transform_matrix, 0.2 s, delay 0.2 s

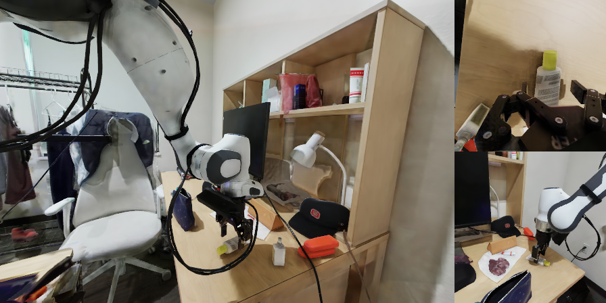R 581 -3 29, 0 1 -100, -19 98 1, 76. Camera 292 -400 394, 54 83 -14, 84 -55 3
matrix: -0.982 -0.186 -0.003 0.581 -0.186 0.982 0.010 -0.003 0.001 0.011 -1.000 0.029; gripper: 0.076

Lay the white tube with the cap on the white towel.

matrix: -0.985 -0.173 0.002 0.587 -0.173 0.985 0.000 -0.002 -0.002 0.000 -1.000 0.017; gripper: 0.071
